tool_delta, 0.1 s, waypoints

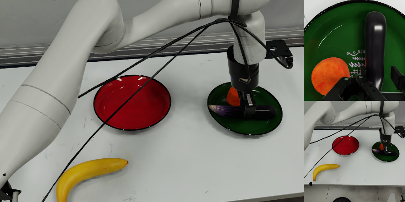R 292 662 610, 25 97 0, 3 -1 -100, 47. Camera 710, 0 72 70, 100 0 0

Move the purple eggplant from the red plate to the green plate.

R487511422500501501502
